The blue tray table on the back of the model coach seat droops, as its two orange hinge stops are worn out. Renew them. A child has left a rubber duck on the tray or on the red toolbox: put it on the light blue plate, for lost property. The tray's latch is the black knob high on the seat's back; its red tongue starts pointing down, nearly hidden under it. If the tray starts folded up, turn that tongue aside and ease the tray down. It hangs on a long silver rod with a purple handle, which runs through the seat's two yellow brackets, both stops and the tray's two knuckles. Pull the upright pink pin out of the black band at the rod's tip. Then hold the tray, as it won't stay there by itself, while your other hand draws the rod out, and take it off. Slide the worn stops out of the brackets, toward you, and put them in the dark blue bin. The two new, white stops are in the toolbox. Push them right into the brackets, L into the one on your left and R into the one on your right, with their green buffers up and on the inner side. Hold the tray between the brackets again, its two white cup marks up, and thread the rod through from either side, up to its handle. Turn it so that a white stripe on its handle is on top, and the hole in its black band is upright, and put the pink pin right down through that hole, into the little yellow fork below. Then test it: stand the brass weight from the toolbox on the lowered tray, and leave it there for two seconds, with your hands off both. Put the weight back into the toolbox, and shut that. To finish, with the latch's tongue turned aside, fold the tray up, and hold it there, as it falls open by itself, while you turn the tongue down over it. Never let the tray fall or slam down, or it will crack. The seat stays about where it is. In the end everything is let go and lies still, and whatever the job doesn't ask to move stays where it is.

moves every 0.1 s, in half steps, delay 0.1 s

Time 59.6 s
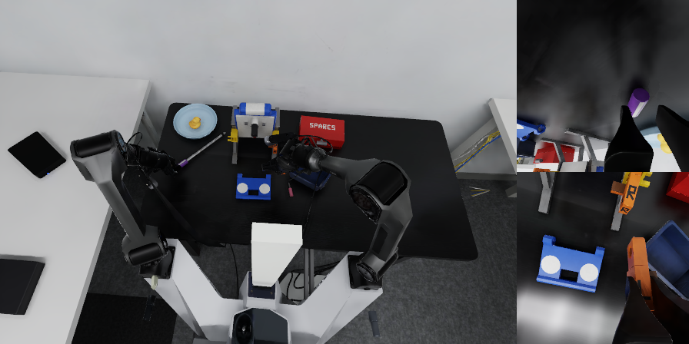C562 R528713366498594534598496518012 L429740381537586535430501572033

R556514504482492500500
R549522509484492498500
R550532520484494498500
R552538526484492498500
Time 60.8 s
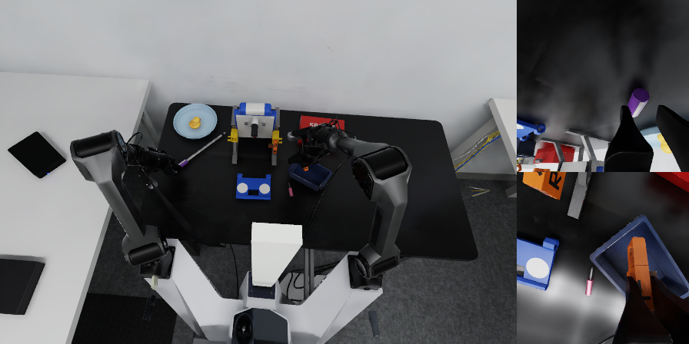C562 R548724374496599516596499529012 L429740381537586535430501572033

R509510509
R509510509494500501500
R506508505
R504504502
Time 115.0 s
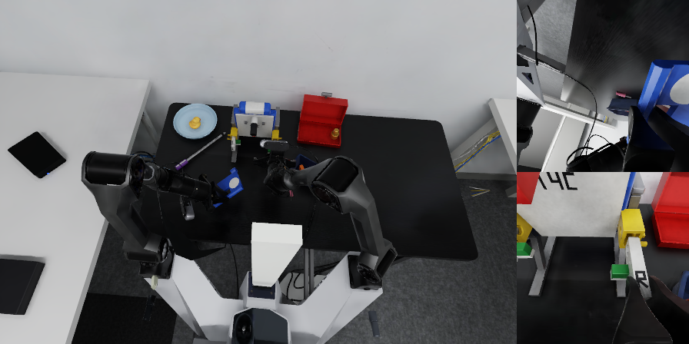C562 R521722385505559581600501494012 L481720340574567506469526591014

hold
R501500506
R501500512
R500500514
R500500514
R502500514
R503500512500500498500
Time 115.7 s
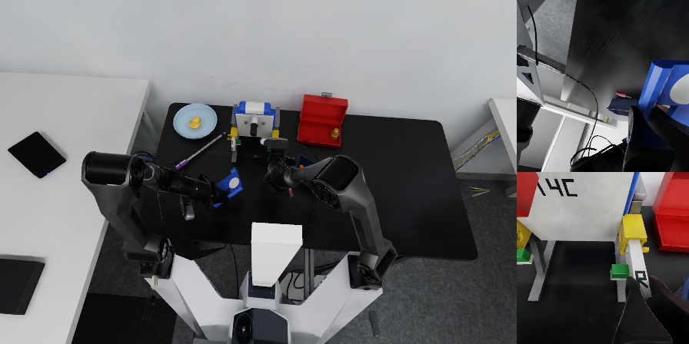C562 R521722387504559581600501494012 L481720340574567506469526591014

R501502508
hold
hold
hold
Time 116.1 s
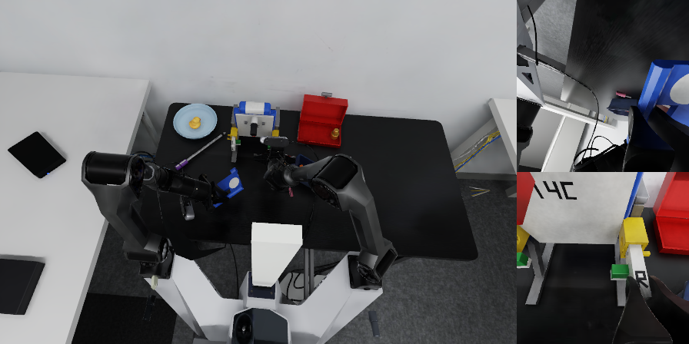C562 R521722389505559581600500494012 L481720340574567506469526591014

hold
R501500506
R501500512
R503498512
R502500514
R502500514
R503500512
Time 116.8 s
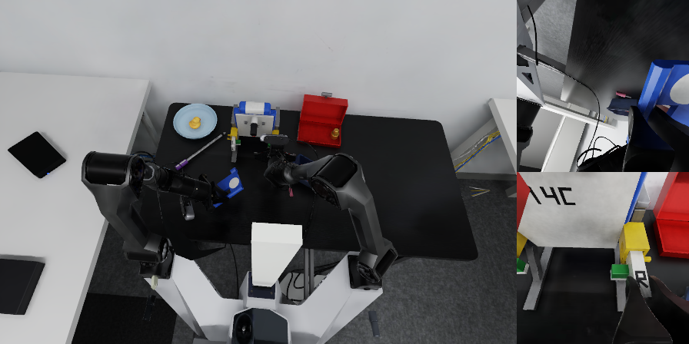C562 R521722391505558581600500494012 L481720340574567506469526591014

R501500508
hold
hold
hold
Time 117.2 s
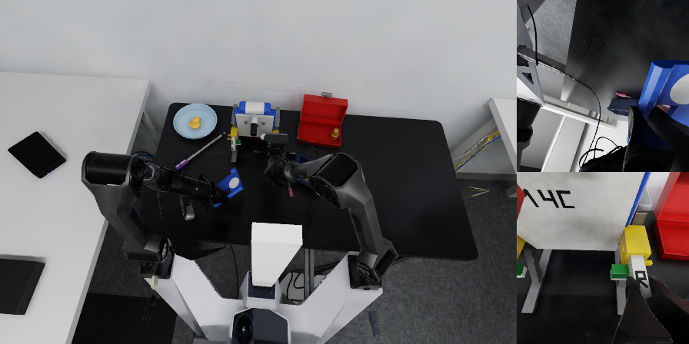C562 R522722392505559581600499495012 L481720340574567506469526591014

hold
R500500502500500502515
R502500502500500502515
R500500500500500502510
hold
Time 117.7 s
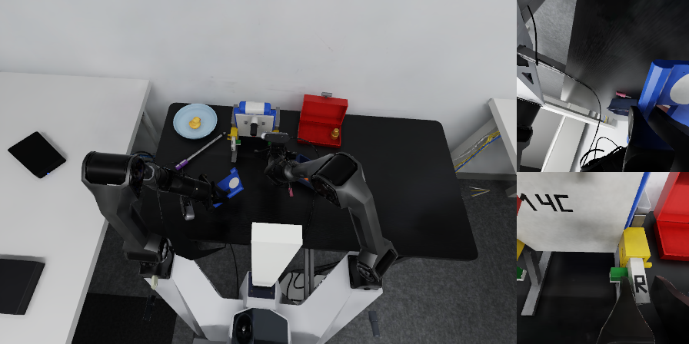C562 R522722393505559581600500494025 L481720340574567506469526591014

R498502496
R498502496
R498502496
R498482468
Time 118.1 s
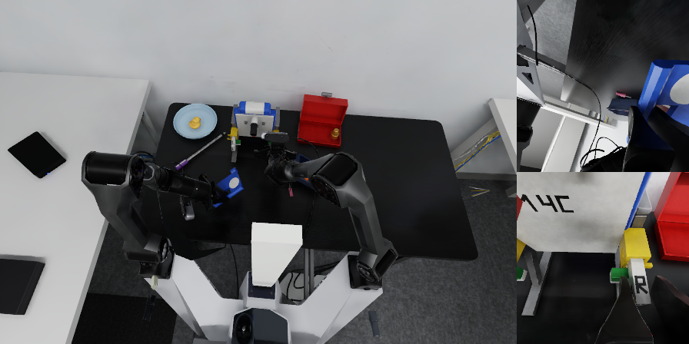C562 R522722393504558581600500495026 L481720340574567506469526591014

R495464437
R485456420498500514500
R477456417499500526500
R484470442499500526500
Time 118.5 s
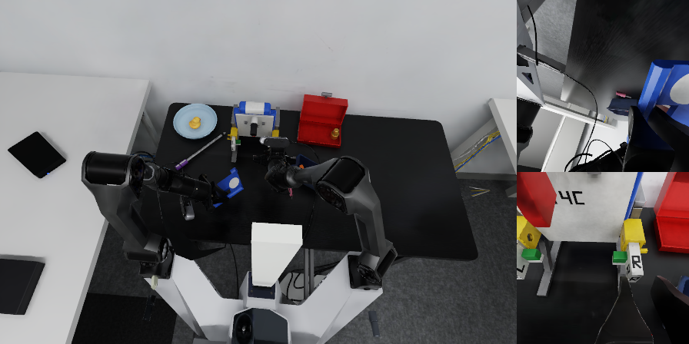C562 R520718384501560580600504496026 L481720340574567506469526591014

R480478443497500532500
R471478438496496538500
R466476428495496546506
R460478423493496547506
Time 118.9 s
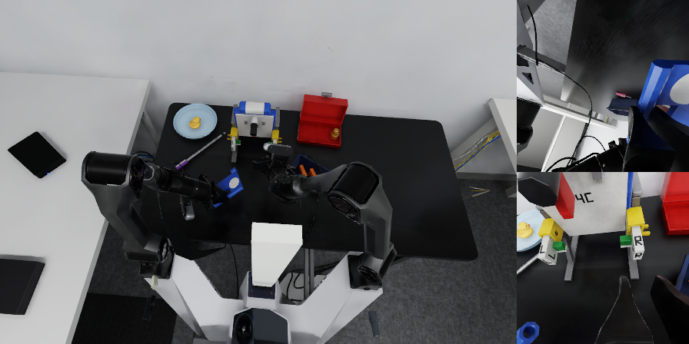C562 R517714374490560579597522495027 L481720340574567506469526591014

R460478423495496550505
R462476425495496550500
R462476425495496550500
R462474425497498550500
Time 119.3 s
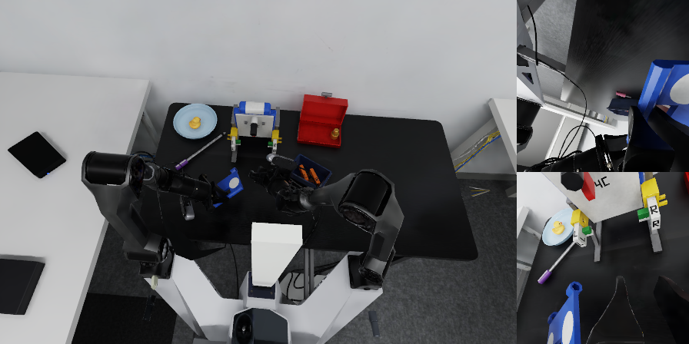C562 R510711361472559576588547496033 L481720340574567506469526591014

R464476428497498550500
R467478432497498548500
R477480455500498534500
R480482462501498530506
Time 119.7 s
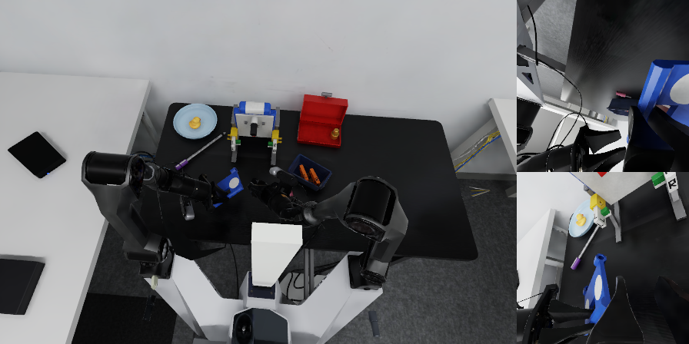C562 R505710349457553573574567494033 L481720340574567506469526591014

R482486464501500528506
R482490464501500526500
R485494468502500522500
R486500480502500516500
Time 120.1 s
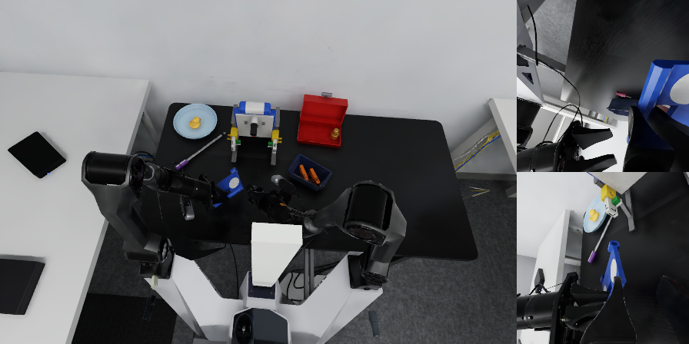C562 R501708343449547573563578494038 L481720340574567506469526591014

R487504489502500514500
R487506495503500512500
R487506495503498510500
R484504496503498510500
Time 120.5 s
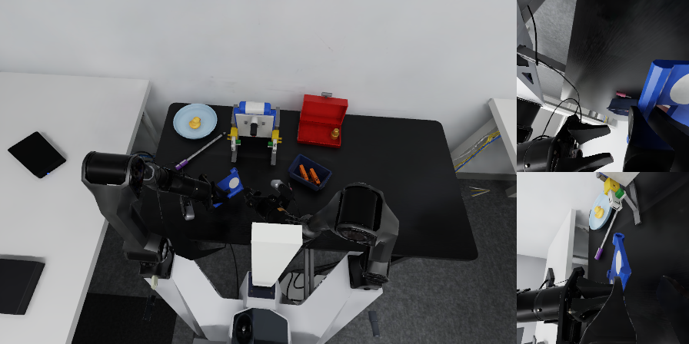C562 R499709340446543572556582493038 L481720340574567506469526591014

R484502496503498510500
R488500499503500508500
R490496499503500506500
R492494501
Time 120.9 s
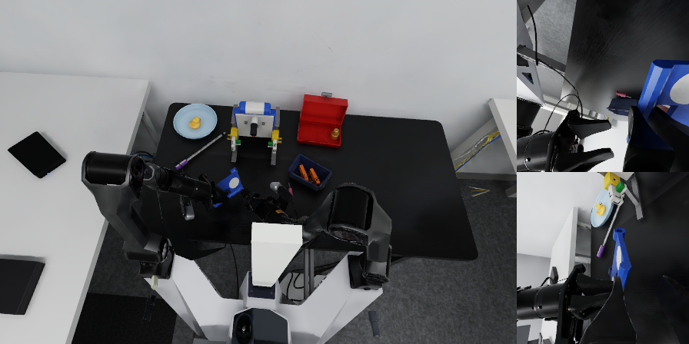C562 R497711340444541572553584493038 L481720340574567506469526591014

R494492501
R496492502
R496492502
R496494502
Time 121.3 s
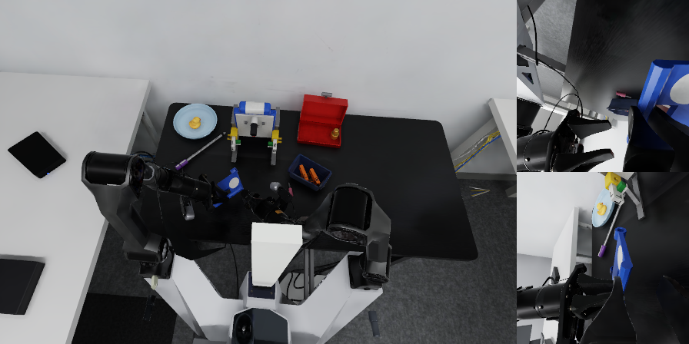C562 R497710340443540572552585493038 L481720340574567506469526591014

R498496502
hold
hold
hold
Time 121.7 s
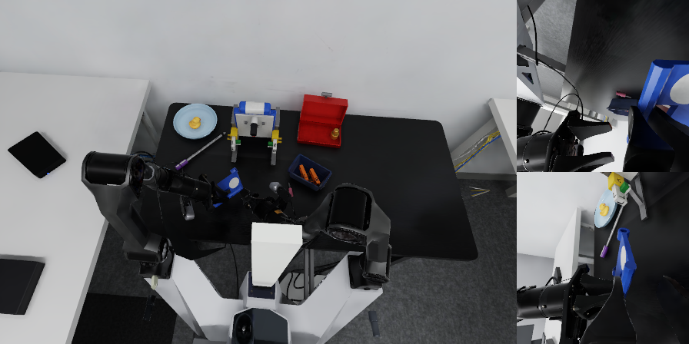C562 R497710340443539572552586494038 L481720340574567506469526591014

R489510513498500498493
R478518522498500500493
R475520525498500500495
R481522524
R485518523
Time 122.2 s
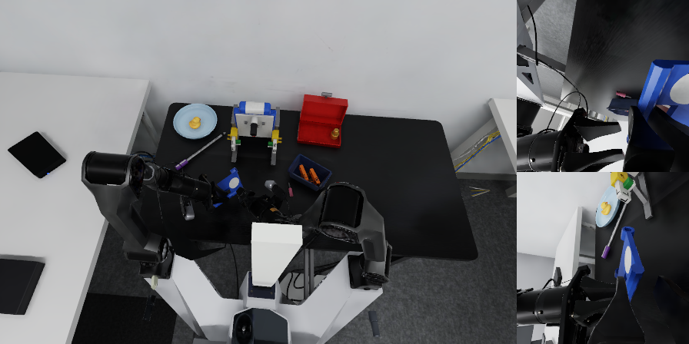C562 R493711342442538572551586495032 L481720340574567506469526591014

R488516519
R493512513
R495512511
R495512511
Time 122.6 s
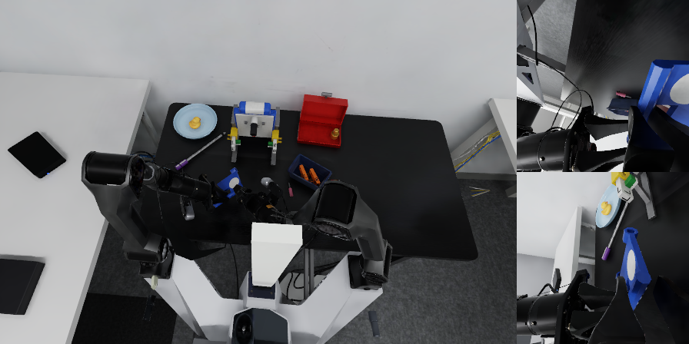C562 R490713345442538572551586495032 L481720340574567506469526591014

R495514513
R493514513
R497512510
R499508506
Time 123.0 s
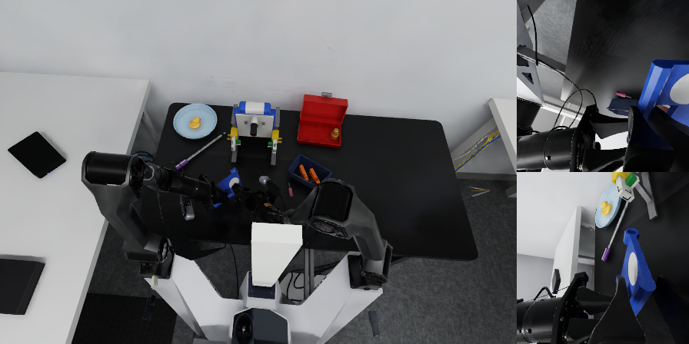C562 R489714347443538572551586495032 L481720340574567506469526591014

R502506504
R502506502
R504506502
R504506502496500498475
R504506500498500498475
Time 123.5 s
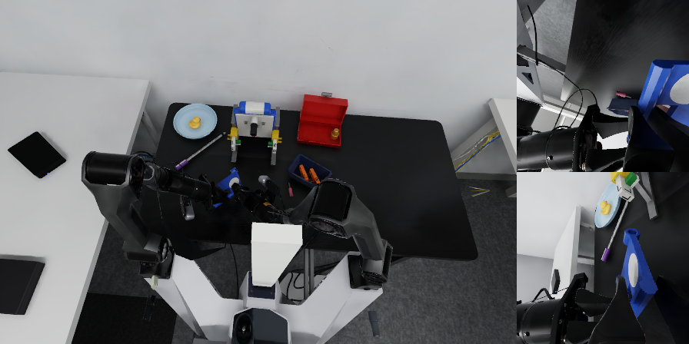C562 R489714347443539572551586494025 L481720340574567506469526591014

R502504500498500498488
R500502500498500498494
R500502500498500498494
R500500500500500498494
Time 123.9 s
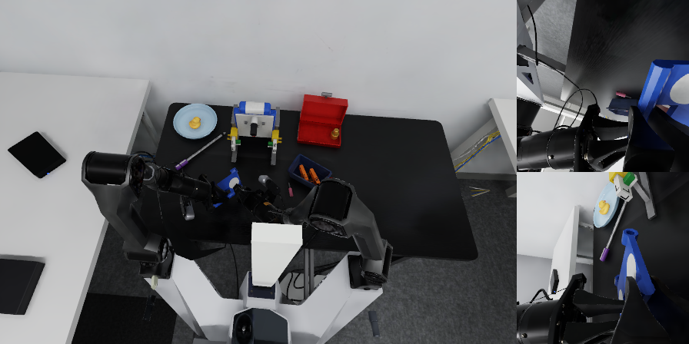C562 R489715348443540572552585494013 L481720340574567506469526591014

R502500500
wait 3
L502500500500500500514
L502500500500500500514
L500500502500500500510
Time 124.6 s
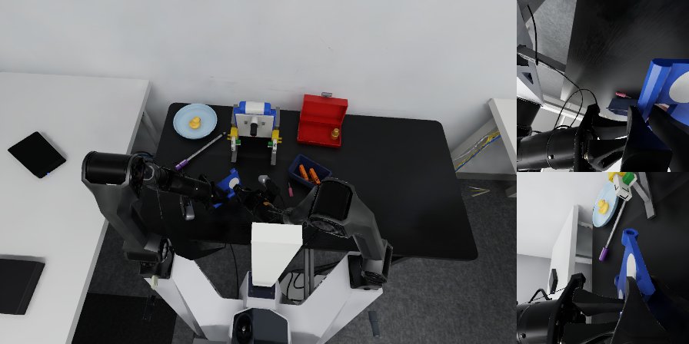C562 R489715347443541571553584494013 L481720340574567506469526591021

R500492502
R500490504501502506490
R500492504501502506490
R500492502501502506490 L478480500
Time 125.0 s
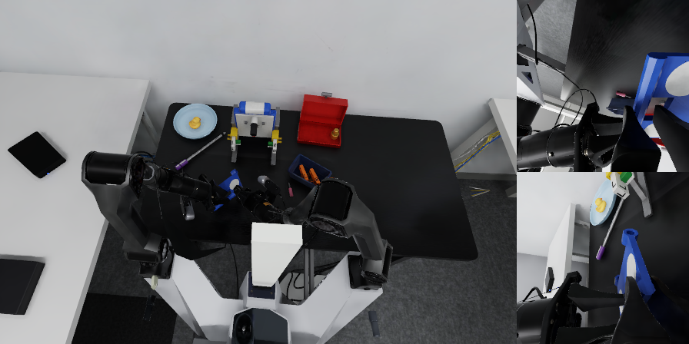C562 R489716347443542571554584493013 L481720340574567506469527591026

R500494502 L454462499
L460464500
L450478513499496506500
L436490529501490510500
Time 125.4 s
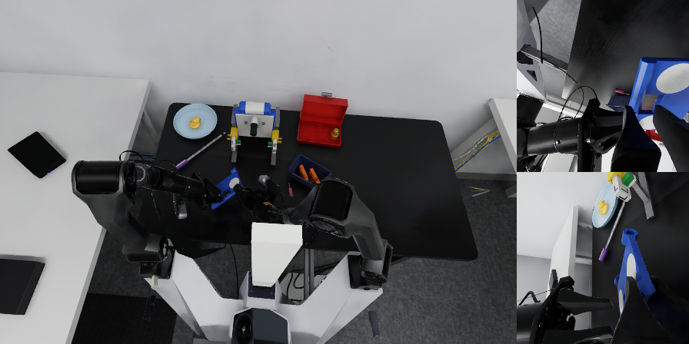C562 R489715348443540572552585493013 L475716339574567506469527591026

L434492535503488510500
L433506543505488513507
L436518549504488515507
L436524553504486517500
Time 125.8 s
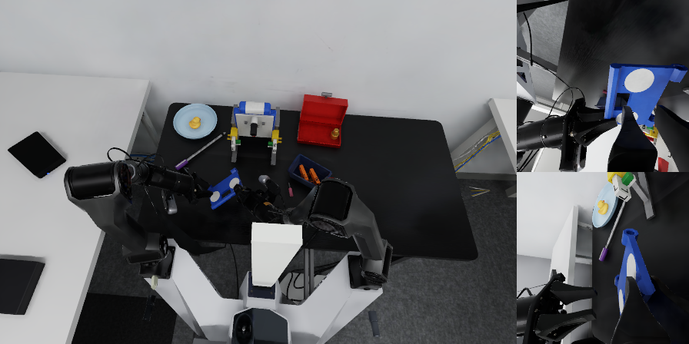C562 R489715348443540572552585493013 L466715345571570511462524589031

R519494506497508506490 L431532557504484519500
R541488511495516510490 L427536558504484519500
R553484516495520513490 L429536557504484519500
R558476522494524517490 L429534557504484519508
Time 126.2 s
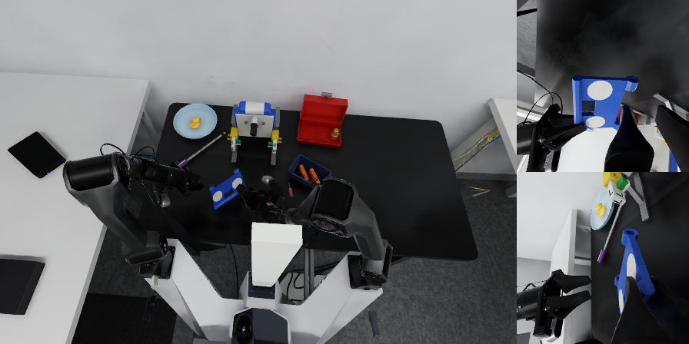C562 R493715348445541573550586490013 L457719353564574518453520586032

R559472529494528519490 L427534558504484521508
R557474528494526519490 L430534555504484521500
R555474530492526519490 L427534556504484521505
R555476534492528519490 L425534558504482519500
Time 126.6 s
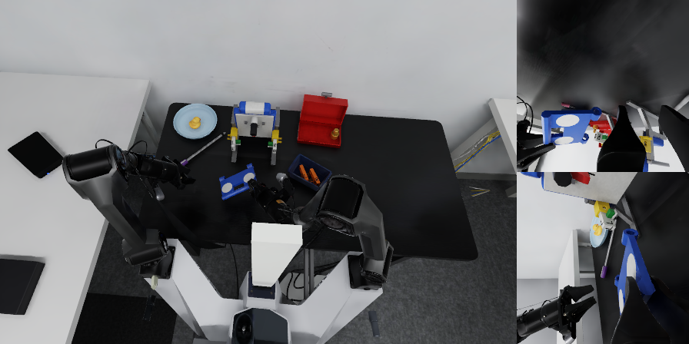C562 R502712352452539579540589481013 L447724362556579524445514582041

R549478533492526519490 L427532556504482519500
R546478535492526519490 L425532558504482519500
R548478539492526519490 L425532560504482519500
R546478537492526517490 L427530558504482519500
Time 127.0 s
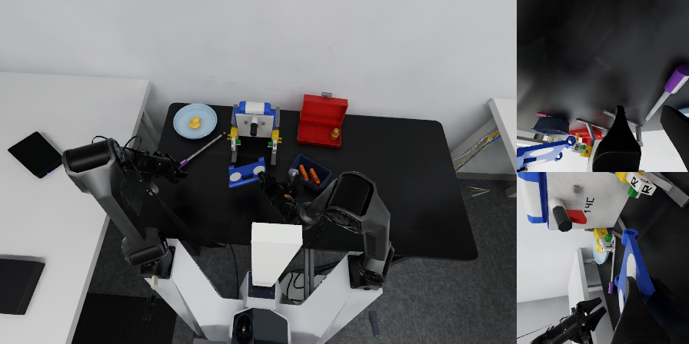C562 R510709357459537583528592473013 L437729370548582530438508578044

R533480552490526517490 L444538554504484517506
R521482567488528519490 L458546552502486514506
R507482565490524517490 L471542543503488512500
R495482562493518513490 L479526530503494510500
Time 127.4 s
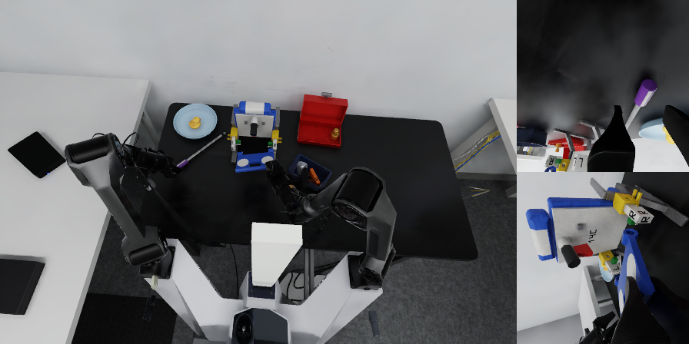C562 R515706366469537587515593466013 L430735378540585534432503573049

R490488555495512510490 L488512519503498506500
R490494551495508508490 L491504511
R491500541496506504490 L491504509
R492504533496504502490 L491502507
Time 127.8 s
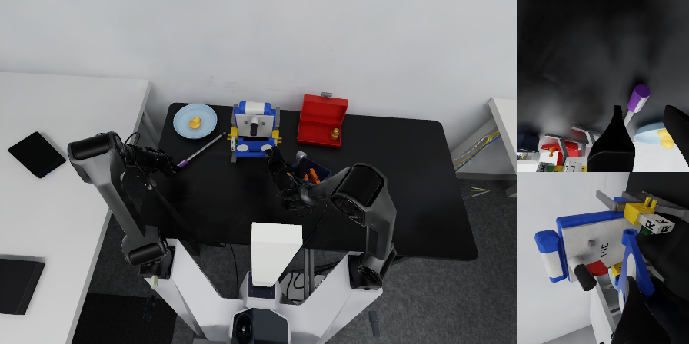C562 R515703375473537589506593464013 L429737380539585535431502572049

R491506527 L491502507
R495506524 L491502507
R496506522 L493502505
R492504519 L498502502
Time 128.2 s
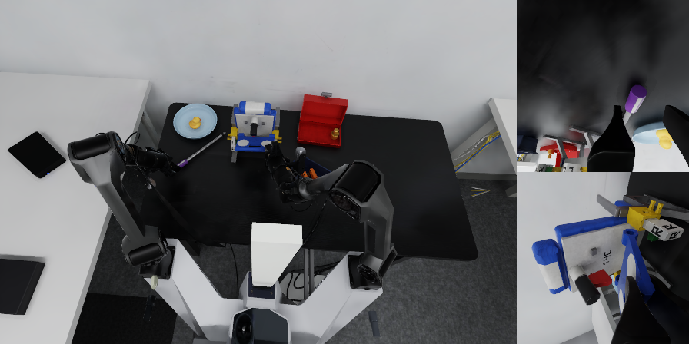C562 R515704380475537589504593462013 L428738381537586536431500572049

R490504519
R490504519
R491504513
R491502507
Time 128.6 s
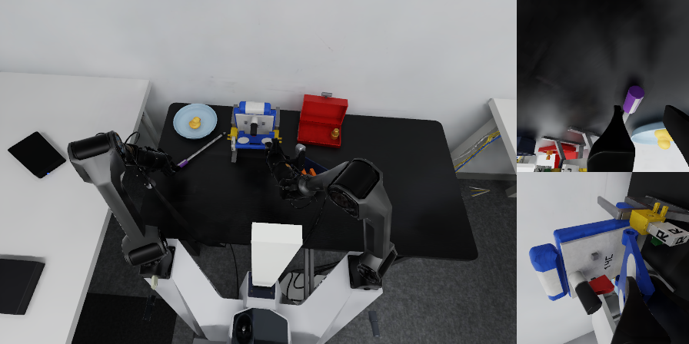C562 R515704383475537589504593462013 L427738381537586536430500572049

R492500503
R492500503
R492500503
R492500503
R494500501
